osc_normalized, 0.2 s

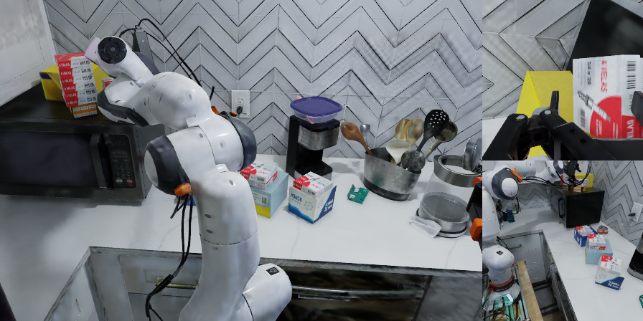R 719 351 450, 88 18 -45, -41 -22 -89, 71. Camera -502 21 835, 86 -5 -51, -5 -100 1

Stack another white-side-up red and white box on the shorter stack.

[-0.141, -0.145, 0.014, -0.001, 0.018, -0.068, -1.00]
